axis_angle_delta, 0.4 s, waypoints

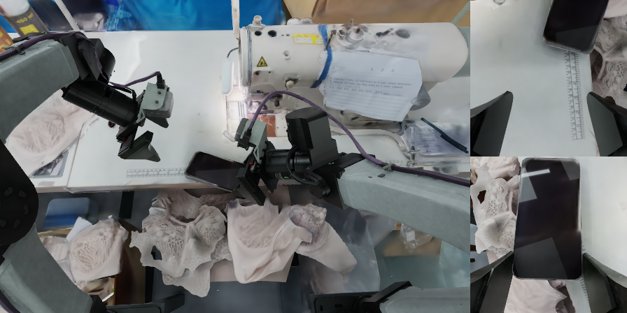R 285 -20 40, 23 81 -54, 92 -36 -16, 76. L 364 160 83, -10 -70 -71, -99 11 4, 86. Camera 79 14 575, 43 -4 -90, -5 -100 2

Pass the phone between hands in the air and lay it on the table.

right position: 3.0 1.7 3.7; rotation: 0.49 -0.86 0.17 10.8; gripper: 3.5
left position: 0.4 -0.8 -0.1; rotation: -0.17 -0.97 0.18 1.2; gripper: 8.7
